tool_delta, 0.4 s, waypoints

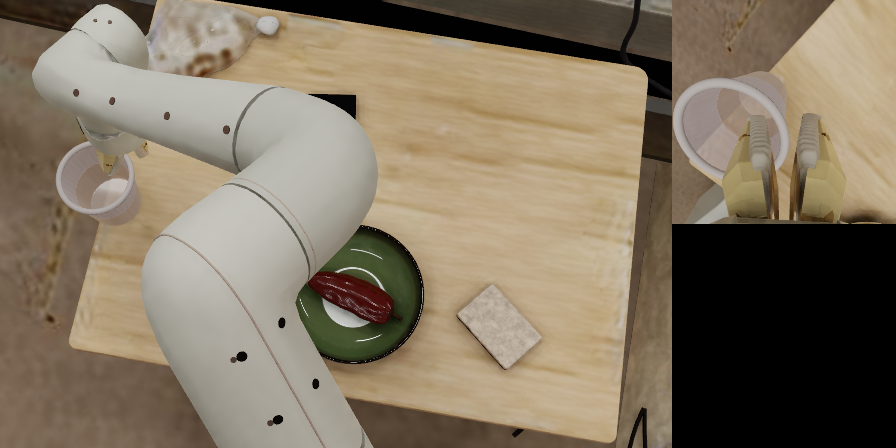R -291 1125 407, -11 99 -7, 82 14 55, 37. Camera 1233, 0 96 27, 100 0 0

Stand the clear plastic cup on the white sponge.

R499499504501499500485
